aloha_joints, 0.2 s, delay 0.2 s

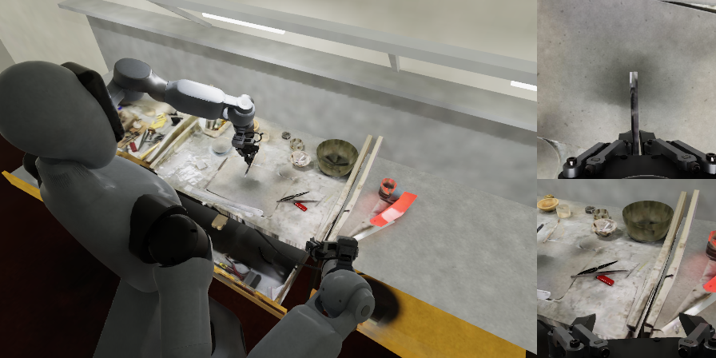R joints -132 49 109 123 51 -36 -55, 298 -437 242, 73 33 -60, 41 -91 -1, 90. L joints 143 74 -96 -76 1 -13 67, 560 19 84, 13 4 -99, -29 96 0, 8. Camera -191 -534 1009, 57 35 -74, 52 -85 0
[2.499, 1.297, -1.678, -1.321, 0.020, -0.219, 1.165, 0.09, -2.307, 0.854, 1.907, 2.141, 0.893, -0.627, -0.960, 1.00]

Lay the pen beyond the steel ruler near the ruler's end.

[2.549, 1.341, -1.651, -1.475, 0.093, -0.116, 1.106, 0.00, -2.307, 0.854, 1.907, 2.141, 0.893, -0.627, -0.960, 1.00]
